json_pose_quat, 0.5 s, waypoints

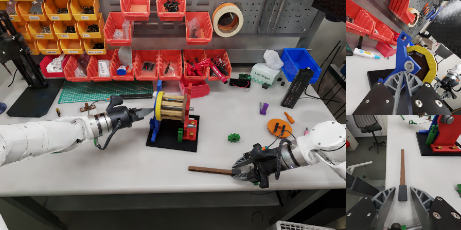R 432 -147 19, 1 70 -72, 100 -2 -1, 34. L 593 170 121, 58 -80 -16, -59 -55 59, 0. Camera 85 38 672, 67 7 -74, 10 -99 0
{"right": {"position": [0.432, -0.147, 0.019], "rotation": [0.265, -0.663, -0.647, -0.267], "gripper": 0.034}, "left": {"position": [0.593, 0.170, 0.121], "rotation": [0.461, 0.753, -0.116, 0.456], "gripper": 0.000}}

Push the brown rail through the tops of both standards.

{"right": {"position": [0.432, -0.144, 0.017], "rotation": [0.266, -0.663, -0.648, -0.266], "gripper": 0.000}, "left": {"position": [0.592, 0.170, 0.121], "rotation": [0.456, 0.756, -0.118, 0.455]}}
